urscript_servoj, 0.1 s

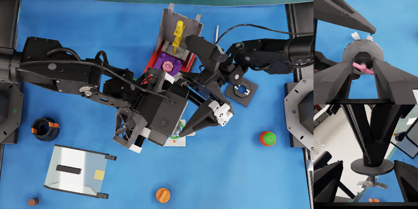R joints -16 4 40 -72 -67 74, -62 -38 227, -70 71 -6, 63 57 -53, 59. L joints -6 4 5 -15 45 29, -63 -22 238, -17 -56 -81, -91 41 -10, 20. Camera -153 3 790, 22 -1 -97, 1 -100 1
servoj([-0.2746, 0.0650, 0.6991, -1.2513, -1.1739, 1.2959]) # right
rq_move(34) # right
servoj([-0.1110, 0.0713, 0.0814, -0.2627, 0.7813, 0.5114]) # left
rq_move(182) # left

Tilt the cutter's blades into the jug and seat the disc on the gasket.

servoj([-0.2807, 0.0587, 0.7023, -1.2573, -1.1697, 1.3009]) # right
rq_move(30) # right
servoj([-0.1125, 0.0649, 0.0885, -0.2635, 0.7639, 0.5094]) # left
rq_move(255) # left
